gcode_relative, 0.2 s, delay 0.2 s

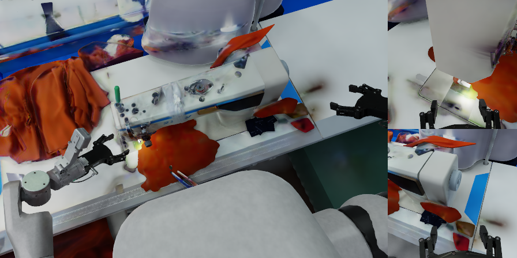R 252 -441 260, 74 30 -60, 36 -93 -3, 70. L 408 176 49, 38 -77 -52, -89 -46 3, 70. Camera 90 15 857, 33 -10 -94, -33 -94 -1

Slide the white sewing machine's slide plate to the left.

T2 G91 G1 X0.3 Y-3.0 Z-4.2 A0.9 B0.1 C-1.3 S70.0
